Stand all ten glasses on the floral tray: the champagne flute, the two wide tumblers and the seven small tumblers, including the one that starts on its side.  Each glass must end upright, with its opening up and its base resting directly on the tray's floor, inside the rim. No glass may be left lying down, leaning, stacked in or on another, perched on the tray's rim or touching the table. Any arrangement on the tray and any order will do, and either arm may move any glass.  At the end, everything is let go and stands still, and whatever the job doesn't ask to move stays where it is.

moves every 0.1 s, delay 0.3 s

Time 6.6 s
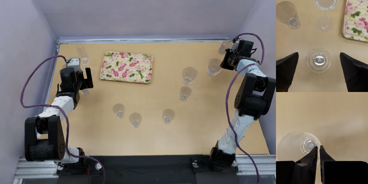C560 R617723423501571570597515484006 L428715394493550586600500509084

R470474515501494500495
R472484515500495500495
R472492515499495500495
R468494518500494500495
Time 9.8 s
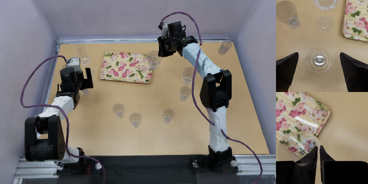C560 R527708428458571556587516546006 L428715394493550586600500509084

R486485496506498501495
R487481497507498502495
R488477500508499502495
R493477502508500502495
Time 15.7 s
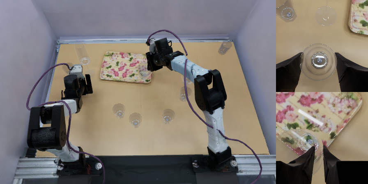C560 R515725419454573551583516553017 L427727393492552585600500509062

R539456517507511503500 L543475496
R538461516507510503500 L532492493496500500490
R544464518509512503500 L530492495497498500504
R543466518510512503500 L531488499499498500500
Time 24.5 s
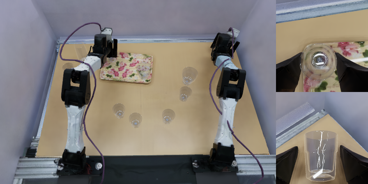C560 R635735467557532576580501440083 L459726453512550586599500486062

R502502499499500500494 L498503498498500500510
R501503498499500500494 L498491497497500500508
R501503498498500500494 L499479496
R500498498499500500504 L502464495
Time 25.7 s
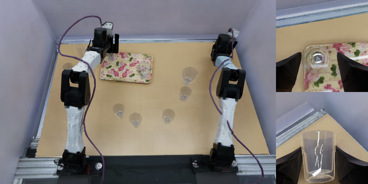C560 R635736467557532575580501439058 L462716452513552584599500485072

R488448477504487498500 L529467476501504499500
R484457466503485498500 L533470472500505499500
R487456476506486498500 L525473475500504499500
R487454479509485498500 L529472472501505499512
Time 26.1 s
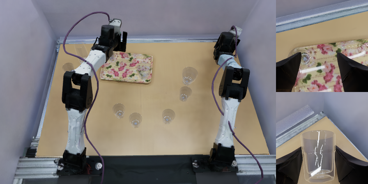C560 R635730463554534577582500443058 L474707448520549585597500477072

R486456477509484498500 L529472470501505499512
R483463467507482498500 L531472467501505499510
R485463476508484497500 L526471473502504498500
R486461478509483497500 L525473470502505498500
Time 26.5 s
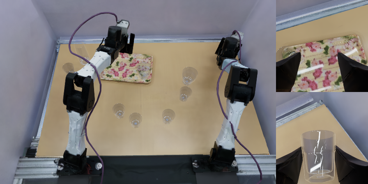C560 R632728452545537581587499451058 L484705442524549584596501472078

R484462478509482497500 L523475468502505498500
R482467469507481498500 L526476464503506498500
R485467476507484497500 L521473472504504497500
R485465478508484497500 L525472470505505496500
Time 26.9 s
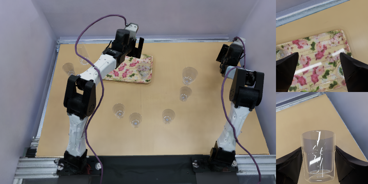C560 R630727440536538585592500461058 L494703434530550581594501465083

R484467478509483497500 L524472469505505496500
R482473471507482498500 L524476464504506496500
R485473477507484498500 L520476470504505497500
R485472479507484497500 L522475470504505496500
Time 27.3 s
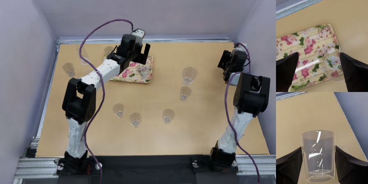C560 R627726430526538589596500472058 L502703425535550579591501459083

R484472479507484497500 L521476469504505496500
R482476473506483497500 L523478464504506496500
R485477478506485498500 L520478469504505496500
R485477480507485498500 L522476469504505496500
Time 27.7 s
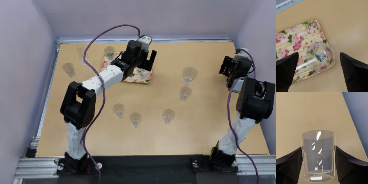C560 R625725421516538591598501482058 L510702415541549577588501453083

R484478480506485498500 L521477470504505496500
R482481475505485498500 L523479465504505496500
R484480480505487497500 L519480470503504496500
R485481480506487497500 L519480468503505495500
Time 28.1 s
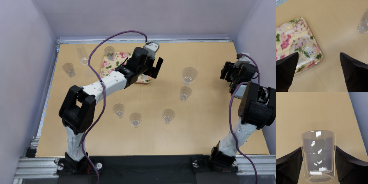C560 R624724414509537592599502490058 L517702406546549574585501447083

R485483480505487498500 L517481468503505495500
R485486476504487498500 L519483462503505495500
R487485481505488498500 L515482470503504496500
R486486483505488498500 L516484467503505495500
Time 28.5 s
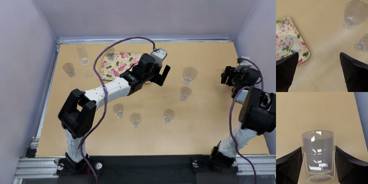C560 R621723406501537593600502499058 L526702396552547571580501440083

R484490483504488499500 L513487466503504495500
R485491481503488499500 L512491461503504495500
R486489485504490498500 L510488469503503495500
R487488486504490498500 L511487467503504495500
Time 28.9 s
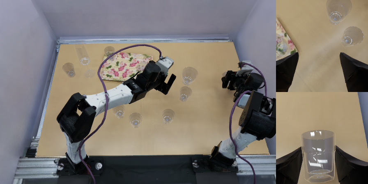C560 R620722401495536593600501504058 L532703385558546567576501435083

R486492485503490499500 L509489468503504494500
R486495482503490499500 L508493462503504495500
R487494485503491499500 L506492469502503495500
R487495487503491499500 L508494468502503495500
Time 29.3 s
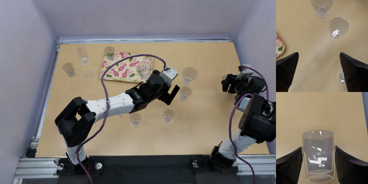C560 R619722396491535593600501509058 L537705374562546564571501430083

R488493491504491498500 L506494472502503494500
R489494491504492499500 L505497472502502495500
R489493492504492498500 L505496475502502495500
R490491493504493498500 L506492479502502495500
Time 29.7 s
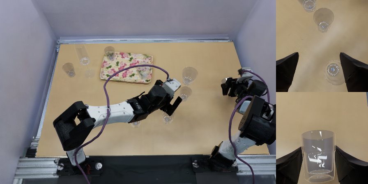C560 R618724392488536593599501512058 L540709362566545560567501426083

R490492495504493498500 L503492487502501495500
R491492496504493499500 L500493493501500495500
R491494496504494499500 L499494495501499496500
R491495496504494499500 L499495496500499497500
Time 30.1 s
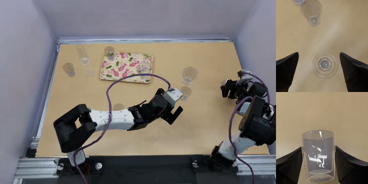C560 R618725390486536592599501514058 L541713354568545558564501423083

R490497496503494499500 L500495495
R491497497503494500500 L500497495
R491498497502494500500 L499501495500500498500
R491499497502494500500 L499501496
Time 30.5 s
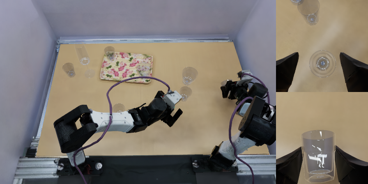C560 R617725390486535593599501515058 L541715353569544558564501423083

R491500496501494500500 L499499497
R491500496501494500500 L500497498
R491500496501495501500 L500497498
R491500496501495501500 L499498498
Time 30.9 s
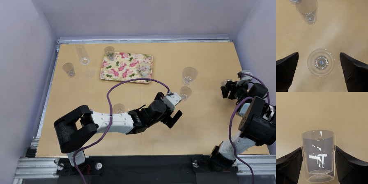C560 R617725390485534593599500516058 L541716352570543557563501423083

R491500496501495501500 L499498498
R492500497501495501500 L499498499
R495498499501497500500 L499497499
R497497500 L499497500
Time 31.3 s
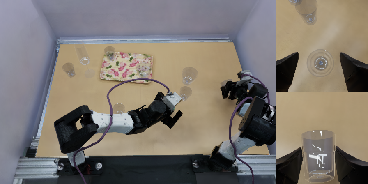C560 R617725390484534593599500517058 L542715351570542558563500423083

R499498500 L499497500
L499497500
R500498500 L499497500
R500498501 L499497500
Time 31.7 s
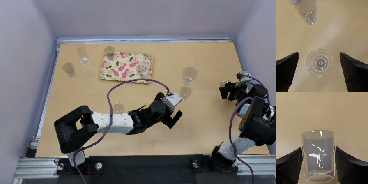C560 R615725389481534592598501520058 L542716351570542557564500423083

R500497501 L499498500
R500498501
R500498501
R500498501 L499502500
L499502500
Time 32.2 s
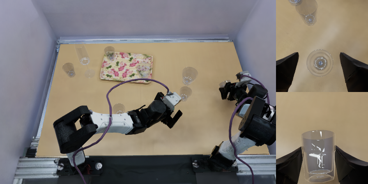C560 R615725389480534592598501521058 L542715351570542558564500423083

L499502500
hold
hold
hold
hold
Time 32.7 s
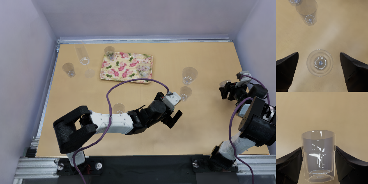C560 R615725389481533592598500521058 L542715351570542558564500423083

hold
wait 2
R500507501501501500500 L502508500
R500514503502502499500 L504515500500501499500
R499526502501503500500 L503526500
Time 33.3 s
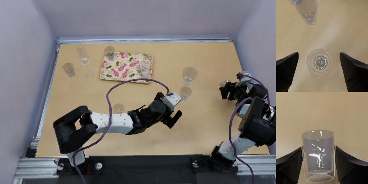C560 R616725389481533592598500520058 L541715351570542558564500423083

R498537500499502502500 L504534500
R499534500499502502500 L505534500500500500500
R500524500500501501500 L506526501
R501511502 L507511502
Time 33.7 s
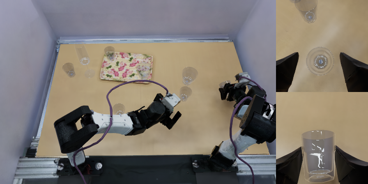C560 R615728389483532593598499519058 L541719351570543557564500423083

R500505503 L507505502501500496500
R500505502 L506503502501500497500
R499507500 L506504501
R498508499498500502500 L505506501
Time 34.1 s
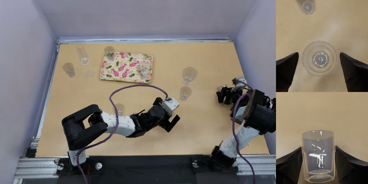C560 R615735389484533593598499517058 L540726350569544557564500423083

R498508499498500502500 L504507501
R498508499498500502500 L503506501
R498507499498500502500 L503502500
R498505499 L502498500500501499472
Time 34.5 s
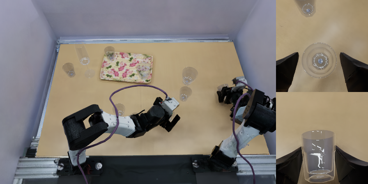C560 R616735389484532593598498517058 L541726351570543557564500423083

R498503499 L501498500500501499472
R499503499499500501525 L501499500500501500479
R499503499499500501525 L500499500500500500493
R499504498498500502521 L499501500500500501493
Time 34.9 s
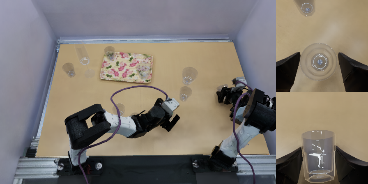C560 R616736389484532593598499517058 L542727351570543557564500423069

R498504497 L499502499500500502493
R498499496496500502500 L497497499499500502490
R497495495495500503500 L496492498498500503490
R500479493494502503500 L493471503499498502504
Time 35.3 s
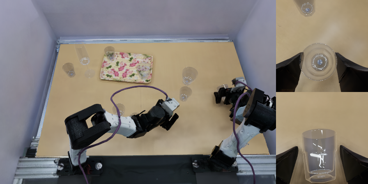C560 R615737389484533593598500517082 L542727351570543557564500423062

R504459494495503502500 L490450508500496501500
R503448498494505500500 L482445518500493500490
R500447501492506499500 L477446527502491497490
R494458499488506500500 L468462534501489498504
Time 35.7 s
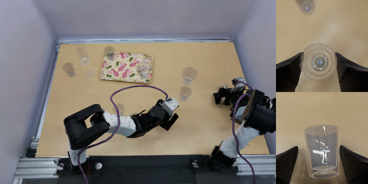C560 R614736387483537591599504517083 L540726350569545557564500423062

R484470497485506501500 L461481536500488501500
R479474497484507500500 L461488533499488502490
R476473498485507499500 L461490530500489501490
R484478497489506499500 L469491521500492501504
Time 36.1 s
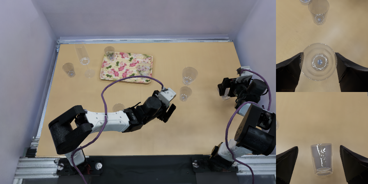C560 R614717390488538592599500513083 L535713357566542562569499428062

R491484495490507499500 L467492522500491501500
R493491494491507500500 L466492524500490501490
R491491496491507500500 L460492528500489500490
R486484499494505499500 L456492531500487500490
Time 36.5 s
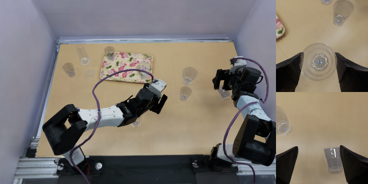C560 R605709391489547587599500512083 L525712366559543569576499435062

R487480501495505499500 L456492531500487500504
R489479501496505498500 L459492529500487500500
R490480500497505499500 L459492529500487500490
R492482500497505499500 L458491529500487500490
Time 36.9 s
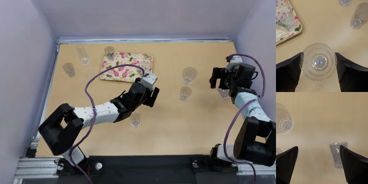C560 R601709391492556583600502508083 L515711375550543575583499445062

R493484499497505499500 L458490530500487500490
R494483500498505499500 L458489530501487500504
R493484500498504499500 L460487531501487499500
R494486500498504499500 L462486532501487499490
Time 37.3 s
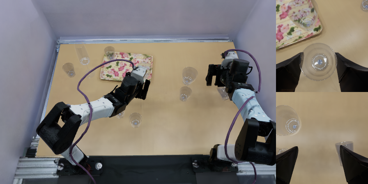C560 R596707391494559580600502506083 L503712384540544581590500456062

R494486501498504499500 L462485534501486499490
R494486501498504499500 L463486535501486499490
R493487502497503499500 L463490535501486500504
R494489502497503499500 L461494534500487501500
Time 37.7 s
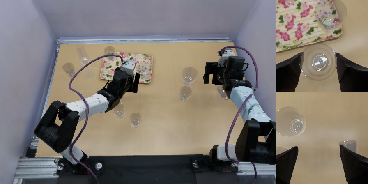C560 R592704392496561579600501504083 L491711393529544585595500468062

R496491501497503499500 L460493534500487501490
R497492500498503499500 L460492534500487501490
R497491500498503499500 L461490534500487500490
R497490501 L461491534501488500504
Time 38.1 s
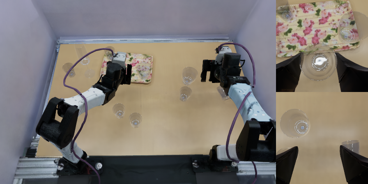C560 R589702393497563578600501503083 L480710402518543589598499480062

R497489502 L462492533500489500500
R499490502 L471493524500492500490
R502491501 L476495521500493500490
R503492501 L480497517501494500490
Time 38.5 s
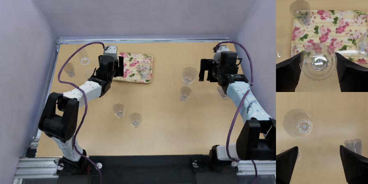C560 R587702393497565576600501502083 L470709411509542590600499491062

R504492501 L480498518501494500504
R503491501 L479498518501494500500
R503491501 L481494518502494500490
R503492501 L485489517503495499490
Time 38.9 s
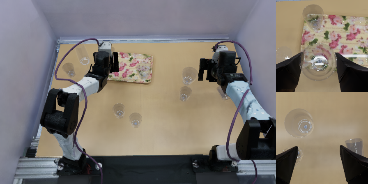C560 R586702393498565576600501502083 L463710417502543590600499498062

R502495501 L489491513503496499490
R502498499 L491494510503496500504
R501499499 L492496509502497500500
L493498509502496500490
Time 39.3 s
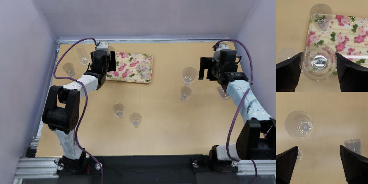C560 R586700393499565576600500501083 L458713420498544590600500502062

L493497508502497500490
L493494508503497499490
L493490508504497499504
L493489508504497499500
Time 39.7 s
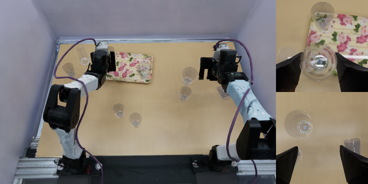C560 R586700393499565576600500501083 L457715421497545589600500504062

L493490507503497500490
L493491506503497500490
L494492506503498500490
L496492505503498500504
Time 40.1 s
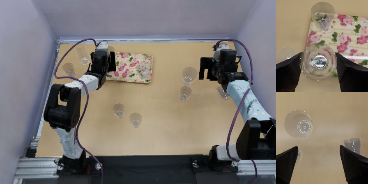C560 R586700393499565576600500501083 L457715421497545589600500504062

L499493504
L501495503501500500490
L502497501
hold
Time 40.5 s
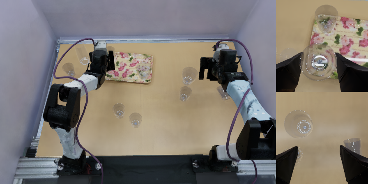C560 R586700393499565576600500501083 L455714422494543590600500506062

L501503498499501500504
L501504498
L501503498499501500490
L501503498
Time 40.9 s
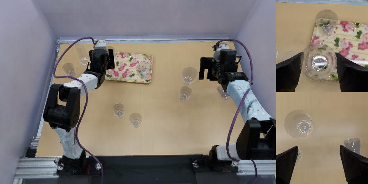C560 R586700393499565576600500501083 L455712423494542591600500507062

L501503498
L501503498499501500504
L500503498
L500503498499500500490
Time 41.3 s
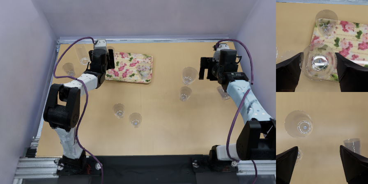C560 R586699393499565576600500501083 L455712423494542591600500507062

R494500502503499500500 L500508499
R488499503506497500500 L500514500501500500490
R476505498510494500500 L499523499500500500504
R465511493512491501500 L499531498
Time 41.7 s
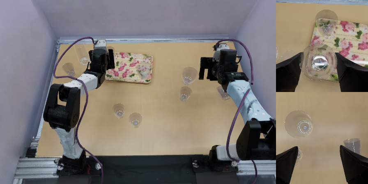C560 R586699393499565576600500501083 L455712423494542591600500507062

R468513492511492501500 L499527499500500500490
R469512493511491501500 L499521500
R471513494512492502500 L500514501
R472515492510492501500 L500510501502500500504
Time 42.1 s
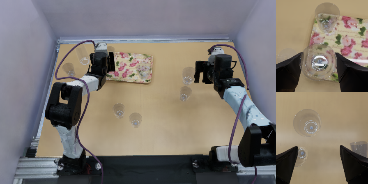C560 R579702390493559580600500508083 L455719423494543590600500507062

R477513494509493501500 L499510501
R484507500508495501500 L499509500501500500490
R489506502508497501500 L499507500
R488507501507497501500 L499505499
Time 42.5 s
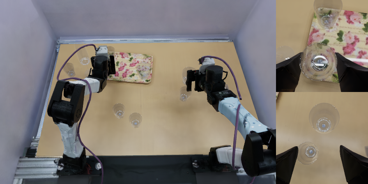C560 R569707386484553583598500518083 L455724423494543590600500507062

R487510498506496501500 L499503499500500500504
R487510498506496501500 L499503499
R491511499505497501500 L499503499500500500490
R493511500504497501500 L499503499
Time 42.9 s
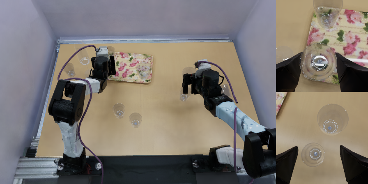C560 R565709385480548586597500523083 L455725423494543590600500507062

R496512500503498501500 L499503499
R496516499502497500500 L499503499500500500504
R497516498 L499502499
R497514498 L499501500500500500490
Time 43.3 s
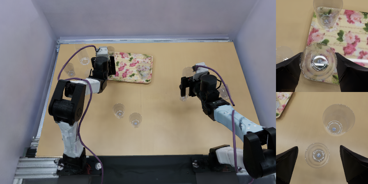C560 R563711385477544587597501525083 L455725423494542590600500507062

R497509499 L499502499499500500514
R497509499 L499504497498500501509
R497510498 L499493497497500501508
R498510498498498499500 L500481496497501501500
